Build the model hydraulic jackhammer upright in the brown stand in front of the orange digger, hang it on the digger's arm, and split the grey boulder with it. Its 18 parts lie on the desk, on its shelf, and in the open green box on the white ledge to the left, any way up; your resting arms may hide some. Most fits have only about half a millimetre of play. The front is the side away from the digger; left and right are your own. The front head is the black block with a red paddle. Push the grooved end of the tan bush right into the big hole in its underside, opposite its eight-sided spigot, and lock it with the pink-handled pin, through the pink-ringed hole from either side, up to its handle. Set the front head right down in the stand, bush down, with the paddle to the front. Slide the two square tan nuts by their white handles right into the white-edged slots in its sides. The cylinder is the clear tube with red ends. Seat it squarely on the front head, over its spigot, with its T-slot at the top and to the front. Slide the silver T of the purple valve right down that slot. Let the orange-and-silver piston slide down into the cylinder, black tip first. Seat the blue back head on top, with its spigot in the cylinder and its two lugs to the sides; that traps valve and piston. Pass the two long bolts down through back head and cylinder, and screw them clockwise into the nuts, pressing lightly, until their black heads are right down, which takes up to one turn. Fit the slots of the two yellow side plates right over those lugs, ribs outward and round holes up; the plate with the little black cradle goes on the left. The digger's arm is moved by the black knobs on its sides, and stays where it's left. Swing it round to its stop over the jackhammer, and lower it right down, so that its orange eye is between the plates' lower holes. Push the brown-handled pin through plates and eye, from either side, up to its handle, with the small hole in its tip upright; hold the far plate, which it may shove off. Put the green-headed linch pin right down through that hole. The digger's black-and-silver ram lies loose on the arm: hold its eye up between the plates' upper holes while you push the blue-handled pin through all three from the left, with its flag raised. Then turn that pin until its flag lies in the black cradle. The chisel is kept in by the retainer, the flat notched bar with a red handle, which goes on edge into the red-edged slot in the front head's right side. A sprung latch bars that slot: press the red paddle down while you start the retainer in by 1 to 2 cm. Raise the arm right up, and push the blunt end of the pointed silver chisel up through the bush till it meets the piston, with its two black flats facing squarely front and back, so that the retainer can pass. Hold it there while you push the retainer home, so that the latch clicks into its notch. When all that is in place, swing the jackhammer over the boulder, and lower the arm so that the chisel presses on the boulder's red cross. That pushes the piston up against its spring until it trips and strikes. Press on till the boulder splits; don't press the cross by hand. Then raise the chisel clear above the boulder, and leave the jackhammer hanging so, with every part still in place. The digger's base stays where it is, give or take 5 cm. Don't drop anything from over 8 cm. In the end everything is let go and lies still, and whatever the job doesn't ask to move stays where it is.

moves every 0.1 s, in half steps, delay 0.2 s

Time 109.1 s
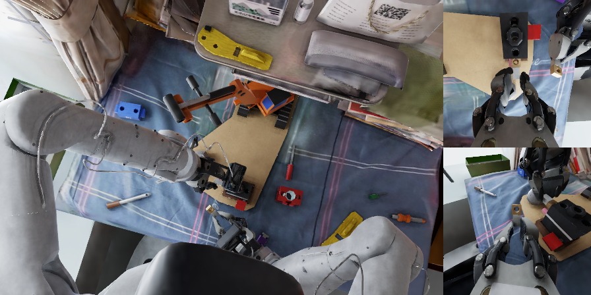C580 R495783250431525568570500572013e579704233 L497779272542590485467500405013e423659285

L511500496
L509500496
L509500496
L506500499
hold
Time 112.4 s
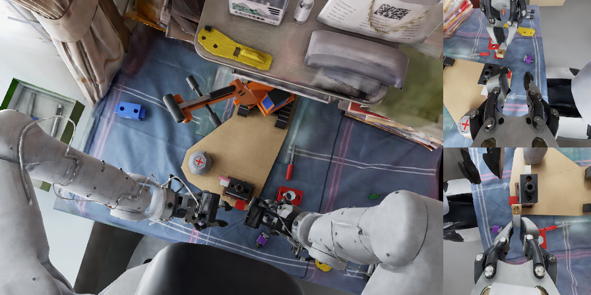C580 R527769255450583524537495593013e567639244 L504768249589543484481502402029e405678279

R515528542491490487490 L511550485494494483492
R507516525496494493490 L507530493496496491500
R502514510 L507522494498496490491
R498514502 L509520496498496488492
R496514503 L507524493498498490495
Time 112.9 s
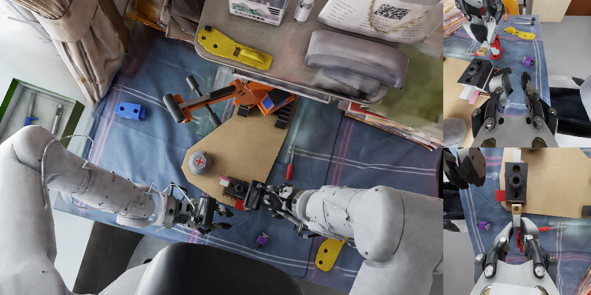C580 R530774262455588515530499595013e562640246 L507777247595529486485501401017e408692275

R498512502 L505520495498498492500
R498510502 L505516497499498494500
R498510502 L505516497497498495500
R499508504 L505514497496498493500
R498508502 L505516497499498494500
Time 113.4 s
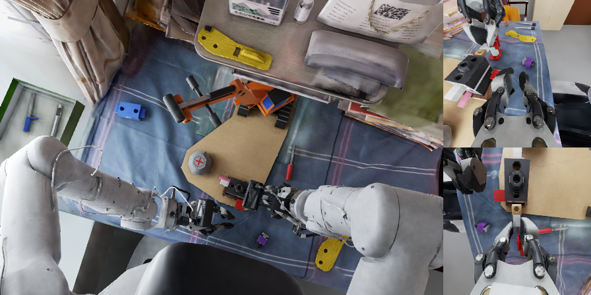C580 R529777262455588515530499595013e561643248 L509781246597521488487501401011e411700272

R498506502 L504512497
R498504502 L502504500
hold
hold
hold
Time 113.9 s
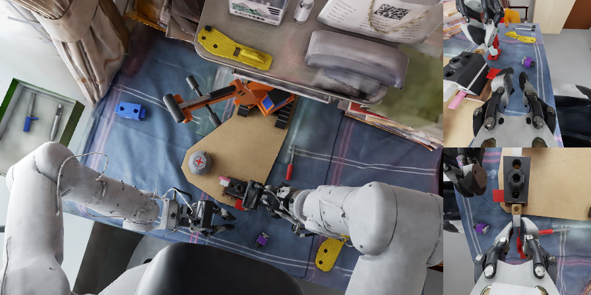C580 R529779262455588515530499595013e561644248 L510783245598518488488500401011e412703270

R498500500498504498490
R495502497496508499490
R491500498498506500490
R489500498
R490500500
R490500502
R494500501
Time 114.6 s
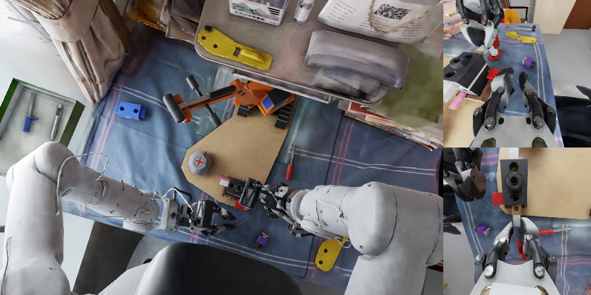C580 R528779262456589516534500594013e561644248 L510783245598518488488500401011e412703270

hold
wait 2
R494500501
R489500504
R485500505
R487500505
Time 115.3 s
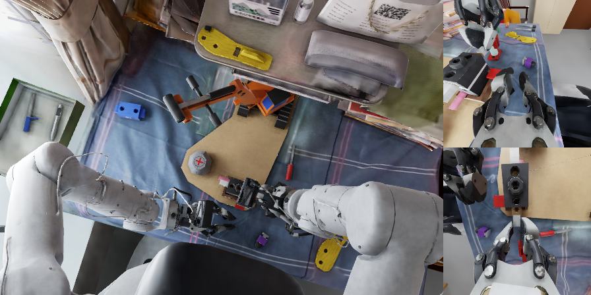C580 R526779262456589516534500594013e560644248 L510783245598518488488500401011e412703270

R489500504
R491500504
R495500503
R496498501
R498498500
